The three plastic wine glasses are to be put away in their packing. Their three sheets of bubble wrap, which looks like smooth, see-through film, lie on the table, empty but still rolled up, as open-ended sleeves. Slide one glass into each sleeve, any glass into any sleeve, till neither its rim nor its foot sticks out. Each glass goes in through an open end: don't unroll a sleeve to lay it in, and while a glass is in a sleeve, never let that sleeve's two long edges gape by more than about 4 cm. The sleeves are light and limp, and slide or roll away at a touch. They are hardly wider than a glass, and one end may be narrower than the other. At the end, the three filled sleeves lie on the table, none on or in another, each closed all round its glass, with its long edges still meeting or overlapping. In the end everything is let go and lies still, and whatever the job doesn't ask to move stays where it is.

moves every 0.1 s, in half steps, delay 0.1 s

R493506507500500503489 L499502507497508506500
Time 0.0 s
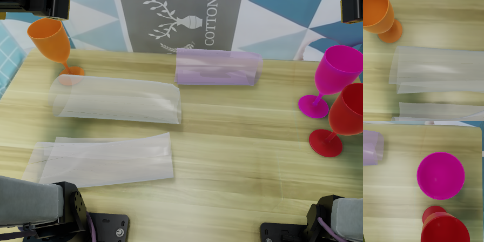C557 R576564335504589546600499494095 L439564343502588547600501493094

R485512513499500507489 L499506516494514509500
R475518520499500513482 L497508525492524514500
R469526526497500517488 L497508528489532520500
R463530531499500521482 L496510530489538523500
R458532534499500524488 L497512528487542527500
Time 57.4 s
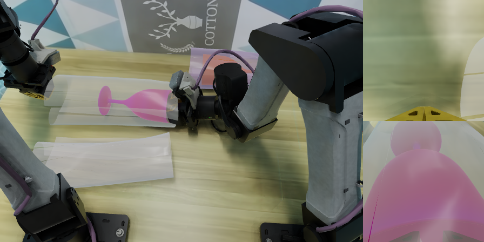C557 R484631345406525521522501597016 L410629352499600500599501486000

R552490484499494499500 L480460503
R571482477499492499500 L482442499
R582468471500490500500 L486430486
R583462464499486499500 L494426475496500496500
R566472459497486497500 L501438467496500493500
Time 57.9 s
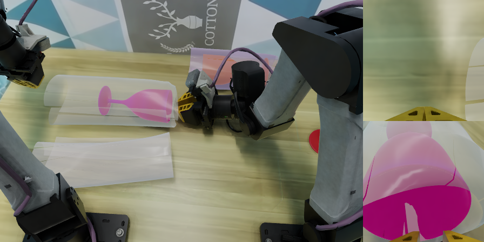C557 R497629345407528522524503597016 L406618354498600502599502487000

R559486452497488489500 L515436462497500492500
R553502443494490480500 L529436456499502490500
R553506438494494472500 L552442450500502492500
R556508440494496466500 L566450447503502492500
R545514449493498470500 L559470457501500493500
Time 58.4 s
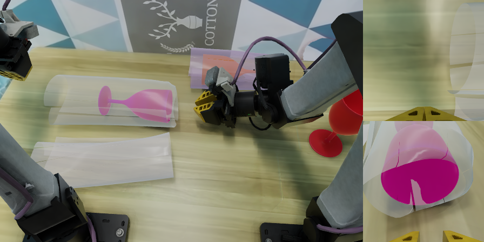C557 R507625340410538522523499597016 L410604348499600505599501487000

R545520452491500469500 L571494454500500492500
R545520455490500465500 L576508457499498493500
R546510459494500466500 L578512456499498493500
R548500463496500465514 L579508463503496494500
R551494469496500465514 L579510463504494496500
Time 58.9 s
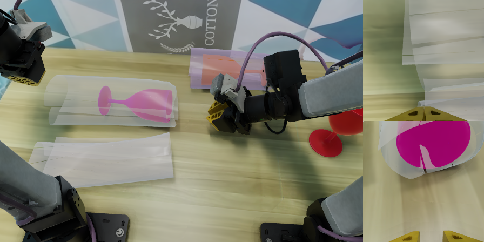C557 R515627335420556522524497597022 L424601339501600506599500485000

R552490470494498463508 L582518460504494496500
R556486469494498463511 L583522461506494497500
R559484466491496463511 L580522464506492497500
R561484462490496462506 L579524469506492497500
R563480462489494460511 L576526469504490499500
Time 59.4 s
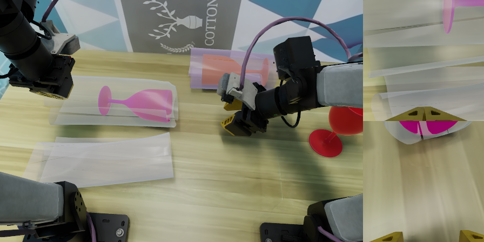C557 R524624333435573523524492597040 L441603330502600509599499483000

R568476460489494460510 L576530469504490501500
R563476462489494463506 L565528471504488501500
R571470457487492459511 L562530471504486501500
R579464454486490452511 L561530473506486503500
R587456454484490448516 L541528481503486503500
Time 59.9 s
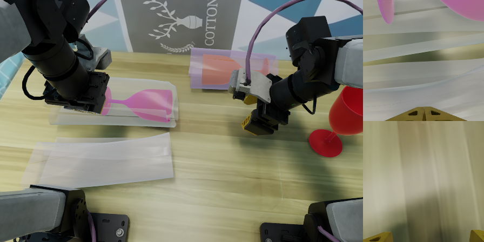C557 R536619331455587519521489597060 L458606323504599512598498482000

R592454450483488446511 L517520494501486504500
R593456446481488445516 L494514506501486504500
R593456443479488445511 L492514506501490504500
R590454446479488445516 L493514504501494504500
R589452447479488445511 L493514504500496506500
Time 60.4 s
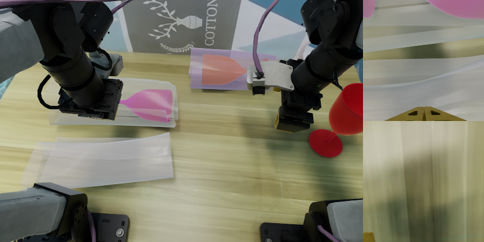C557 R552610329486598514513488598085 L461607321503599513599498486000

R586456447479488445510 L494512503
R579462449477490449505 L496508501
R561472453477492461500 L497508500
R552474459480492466500 L499506499
R544476462481492470500
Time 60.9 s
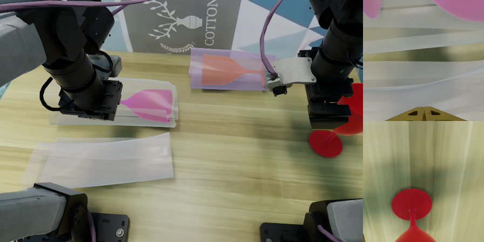C557 R564604326514599508507491599094 L460609322501599513599501488000

R539476463483492475500
R532478467484492479500
R528480469484492482500
R524482470486492483500
R522482472487494485500
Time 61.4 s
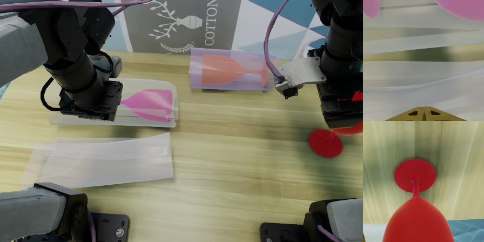C557 R570601325527596505504494600094 L460609322501599513599501488000

R521482470486494486500
R520482472486494486500
R515486473487494490500
R510490473489494494500
R506492475489494497500
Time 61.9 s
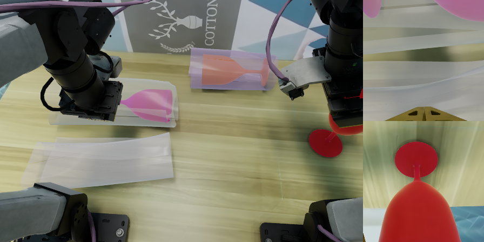C557 R572599325533594503503495600094 L460609322501599513599501488000

R503492475489496497500
R503492475490496499500
R503492475490496499500
R503492477492496500500
R501492484494498500500
